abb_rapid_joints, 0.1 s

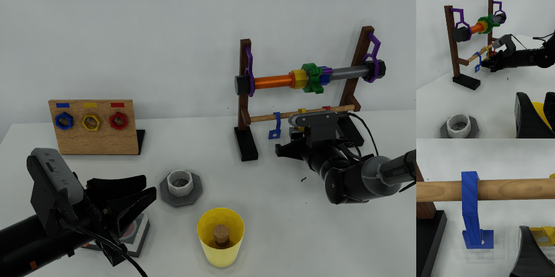R joints 19 138 -71 15 -42 -9, 558 -153 31, 93 11 -34, 12 -99 -1, 25. L joints 2 81 -21 64 -64 -33, 288 133 202, 61 -78 -17, -79 -61 0, 19. Camera 10 33 579, 70 2 -71, -1 -100 -4
T_ROB_R: MoveAbsJ [19.2,137.9,-70.8,15.1,-42.1,-8.9], vmax, fine, tool0;
T_ROB_R: g_MoveTo 24.8;
T_ROB_L: MoveAbsJ [2.4,81.5,-20.7,64.2,-64.3,-32.6], vmax, fine, tool0;
T_ROB_L: g_MoveTo 18.7;

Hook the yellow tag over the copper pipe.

T_ROB_R: MoveAbsJ [19.4,136.5,-70.0,15.5,-41.4,-9.3], vmax, fine, tool0;
T_ROB_R: g_MoveTo 17.6;
T_ROB_L: g_MoveTo 20.0;
